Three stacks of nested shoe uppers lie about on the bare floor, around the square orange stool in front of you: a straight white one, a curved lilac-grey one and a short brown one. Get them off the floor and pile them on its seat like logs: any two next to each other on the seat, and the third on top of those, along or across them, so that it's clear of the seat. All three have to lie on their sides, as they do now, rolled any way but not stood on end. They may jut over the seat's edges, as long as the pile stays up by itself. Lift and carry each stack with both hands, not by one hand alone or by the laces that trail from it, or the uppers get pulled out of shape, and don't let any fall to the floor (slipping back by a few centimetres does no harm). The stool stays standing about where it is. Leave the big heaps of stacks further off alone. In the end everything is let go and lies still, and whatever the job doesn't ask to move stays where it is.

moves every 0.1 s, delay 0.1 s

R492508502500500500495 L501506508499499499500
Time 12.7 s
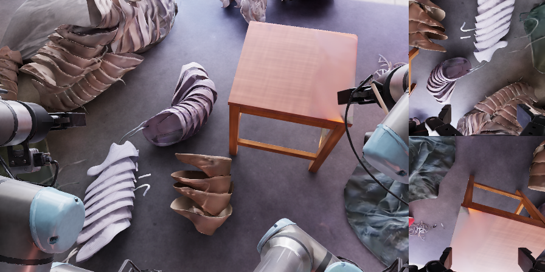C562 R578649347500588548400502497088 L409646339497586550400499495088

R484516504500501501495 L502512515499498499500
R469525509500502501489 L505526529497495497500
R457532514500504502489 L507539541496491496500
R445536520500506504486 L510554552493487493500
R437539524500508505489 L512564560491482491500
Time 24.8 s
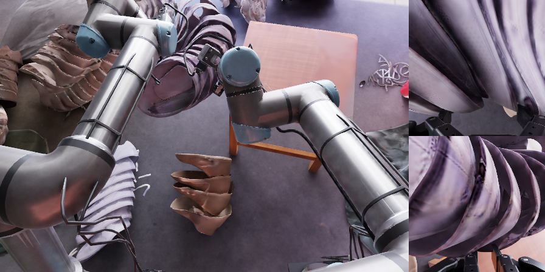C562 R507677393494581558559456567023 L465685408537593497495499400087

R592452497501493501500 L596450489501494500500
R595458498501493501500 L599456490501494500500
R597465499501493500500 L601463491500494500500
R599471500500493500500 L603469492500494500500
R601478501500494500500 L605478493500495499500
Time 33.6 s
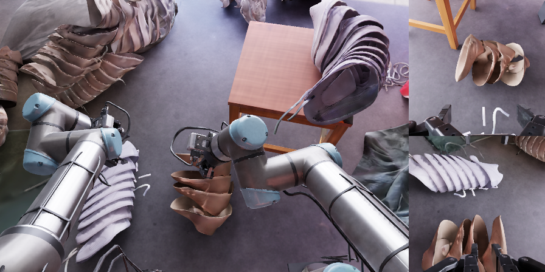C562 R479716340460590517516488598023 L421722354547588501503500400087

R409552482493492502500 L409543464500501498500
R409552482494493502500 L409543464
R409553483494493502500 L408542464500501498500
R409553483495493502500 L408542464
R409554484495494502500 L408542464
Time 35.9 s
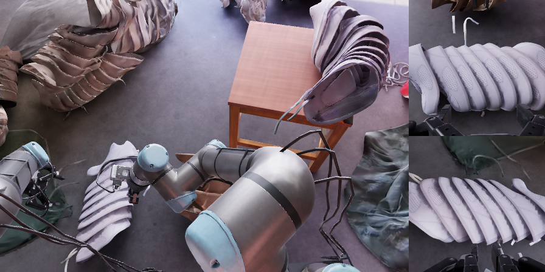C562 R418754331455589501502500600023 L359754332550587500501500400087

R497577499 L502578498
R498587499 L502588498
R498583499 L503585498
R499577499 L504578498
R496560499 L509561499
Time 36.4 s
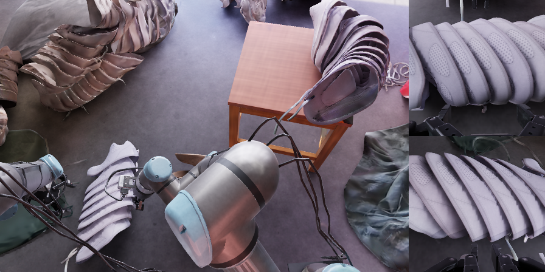C562 R417776331455589500501500600023 L360776332550587500501500400087

R492546499 L514545499
R490530499 L517528500
R488518499 L519516500
R489510499 L518508500
R490505499 L516504500
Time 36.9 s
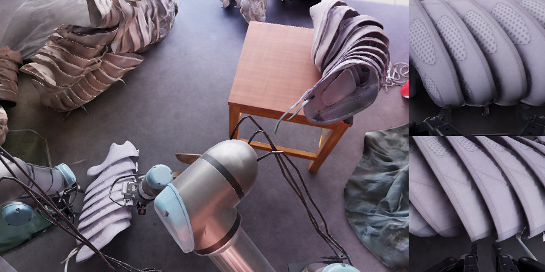C562 R414790331455589500501500600023 L363789331550587500501500400087

R493502500 L512502500
R495501500 L509501500
R497500500 L506500500
L505500500
L504500500
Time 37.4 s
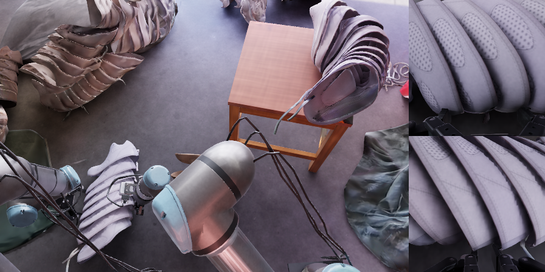C562 R413791331455589500501500600023 L366790331549587500501500400088

L504500500
L503500500
L503500500
L503500500
L503500500
L503500500
L503500500
L503500500
L503500500
R504487505 L510488506
R510476511 L517476512
R521456521 L528457521
R529439529 L536441529
R537426536 L544429535
R542418540 L549421540
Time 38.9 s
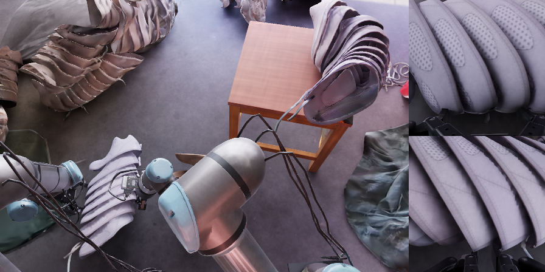C562 R417783335456590500501500600022 L371781336549587500501500400088

R534435532 L540437531
R523453522 L530456521
R513472512 L519474511
R505484506 L512487505
R501491503 L508493502
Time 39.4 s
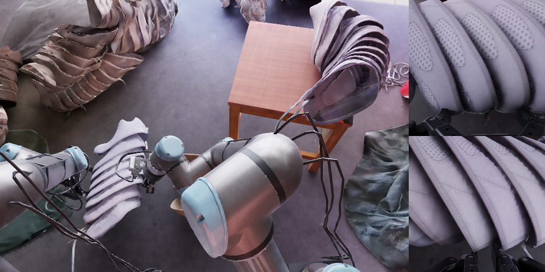C562 R427766343456590500501501600022 L380765344549587500501500400088

R499494501 L506497501
R498495501 L505498500
R498496500 L504499500
R498496500 L504499500
R498496500 L504499500
R498496500 L504499500
R498496501 L504499500
R498496501 L504499500
R498496501 L504499500
R497496501 L504499500
R497496500 L504499500
R497496500 L504499500
R510475511 L517478511
R523454522 L530458522
R535435532 L543439533
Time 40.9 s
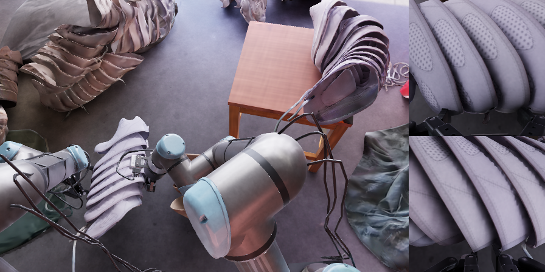C562 R428764344456590500501501600022 L382762345549587500501500400088

R544423539 L551427540
R549418541500501502500 L557421544500502499500
R553416542500502502500 L560419546500503498500
R555416542501504502500 L562419548500504499500
R557417542501504502500 L564420549501505499500
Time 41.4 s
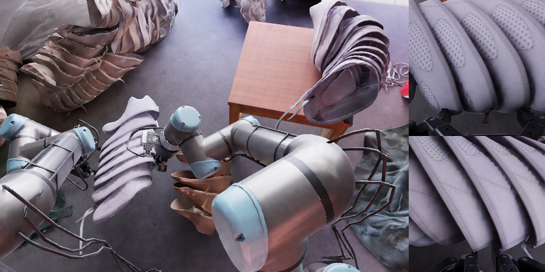C562 R442743355456590500502501600022 L396742356549587499500499400088

R559419541501505501500 L566421549500506499500
R560421541501506501500 L568423550500507499500
R562423541501506501500 L570425550500507499500
R563425541500507501500 L571426551500508499500
R565427541500507501500 L574429551500508499500
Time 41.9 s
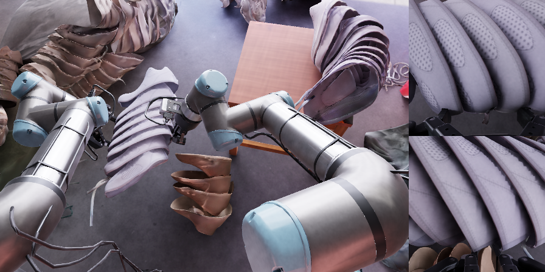C562 R461720368456590503508500600022 L415719371549587497494500400088

R567429540500507501500 L575430551500508499500
R570431540501508501500 L578433551500508499500
R571434540501508501500 L580437551500508499500
R574437540501507501500 L583440551500508499500
R576440540501507501500 L584443551500508499500
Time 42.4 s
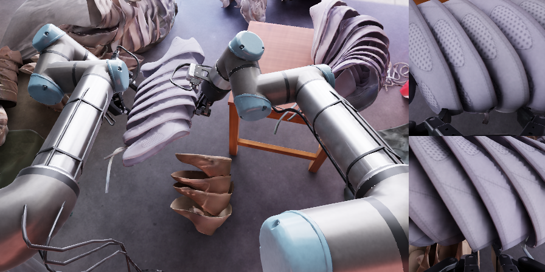C562 R482700380456590507516501599022 L436699387549587493486500401088

R578444541501507501500 L587447550500507499500
R581448541501506501500 L590451550500507499500
R584453541500506501500 L593456549500506499500
R586458541500505501500 L595461548500506499500
R590466542500504501500 L598469547500505499500
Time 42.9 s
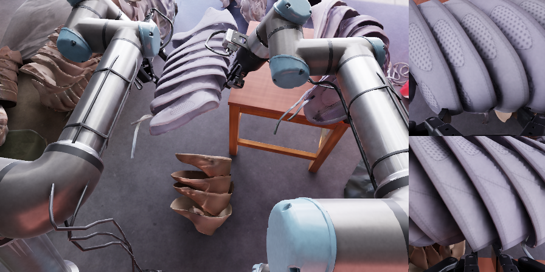C562 R507684392457590510523500597022 L462683402548587490479500402088

R592473542500503501500 L601475546500505499500
R595486541 L602488544500503499500
R596497541 L604499542
R585513535 L593514535
R574526530 L582527529
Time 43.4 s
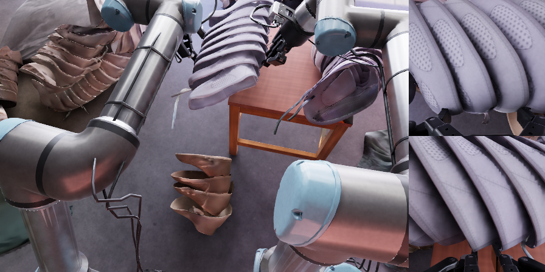C562 R536678403457590511526501596022 L491677416548587488476500403088

R554533521 L561534520
R537537514 L544538513
R521528509 L528529507
R511520504 L517520503
R504511502 L511512500
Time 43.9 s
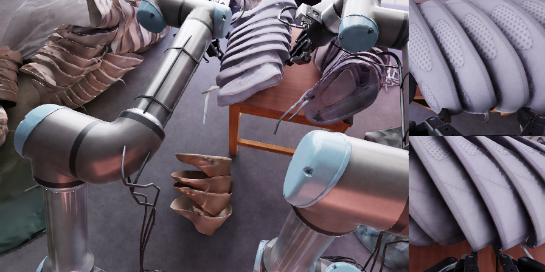C562 R552687409457589511526500596022 L507686422548587488476500403088

R501506501 L507506499
R499503500 L506503498
L505502498
L505501498
L505501498
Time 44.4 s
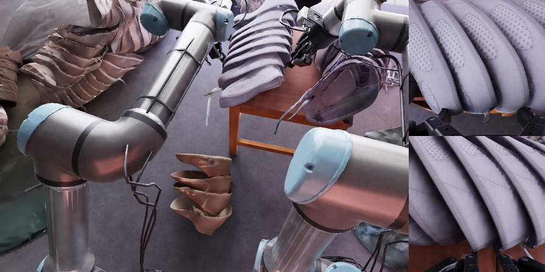C562 R553689410457589511526500596022 L508688422548587488476500403088

R498499500 L505500498
R498499500 L505500498
R498499500 L505500498
R498499500 L505500498
R498499500 L505500498
R498499500 L505500498
R498499500 L505500498
R501499499 L499500500
R503499499 L494500501
R508495497 L487498502
R512491496 L479495504
R512475495 L479480503
R510461494 L482466501
R508442494 L487445497
R507427493 L491428494
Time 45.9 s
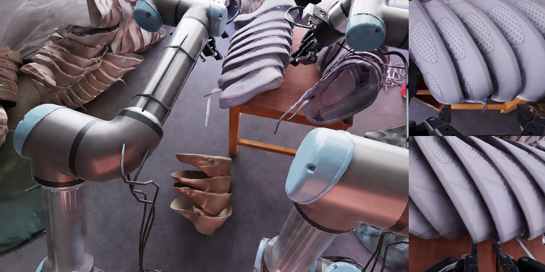C562 R556684409456589511526501597022 L504685423548587488475500403088

R506422492 L493421492
R505421492 L494420492
R504430492 L495430492
R503439493 L496439493
R502457495 L497460495
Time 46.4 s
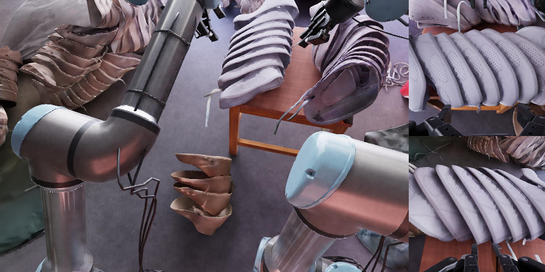C562 R557663407456589511526501597022 L501663421548587488475500403088

R502472496 L498474497
R501485498 L499486498
R501492499 L500493499
R501496499 L500497500
hold
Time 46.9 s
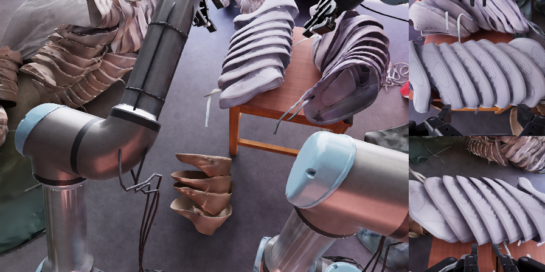C562 R558654406456589512526500597022 L501655420548587488475500403088

hold
hold
hold
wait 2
R497499489500500500507 L498503495500500500493
R494498477500500500507 L495506490500500500493
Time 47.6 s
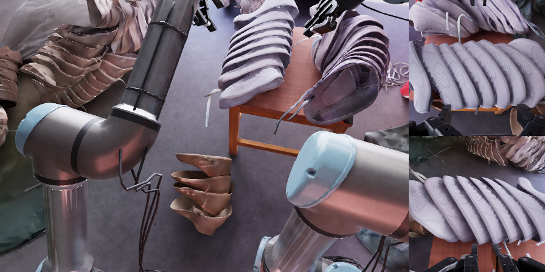C562 R558654406456589511526501596022 L501655420549587488475500403088

R489499458501500501515 L489516480500500500486
R485501442501499502515 L484523471500500499486
R479509427501499503518 L477539460500499498482
R475516416501498504515 L472551452500499497486
R471527412501498504518 L467561445500498496482
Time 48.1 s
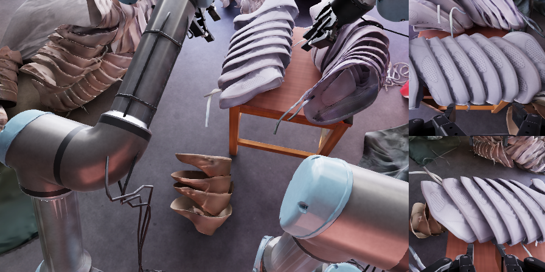C562 R554654392455589512526500597035 L497661414549586487475500403076

R468536411501497505514 L464568440499497496485
R467545415501497505518 L461572438499497495482
R466552419501496506514 L460574436499496495486
R465560426501496506518 L459574436499496494481
R465566431501496506514 L458574435499496494486
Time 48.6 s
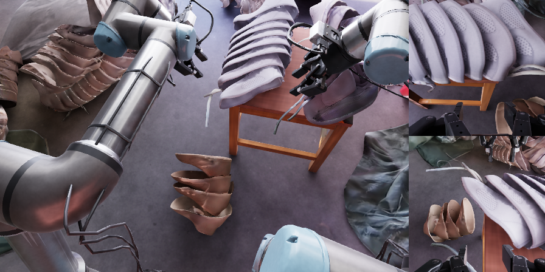C562 R544665367450586511523501597053 L486681398553584488478500402057

R464573437501496507518 L457573435500496493482
R463578441501496507515 L457573435500496493485
R463583447501496507518 L457571436500496493482
R463587452501496507514 L457570437499495493486
R464590458501496507518 L457567439499496493481
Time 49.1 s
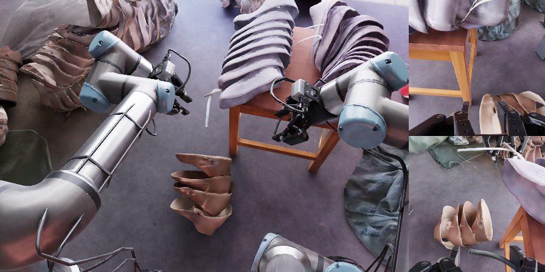C562 R533687348444582510519501598071 L473704379559580489482500402039

R464593463501496507514 L457565440499496494486
R465596468501496507511 L457563443499496494488
R466597473502496506508 L458561445500497495492
R467599478501496506505 L459558448500497496500
R468600482501496505500 L460557450500497496500
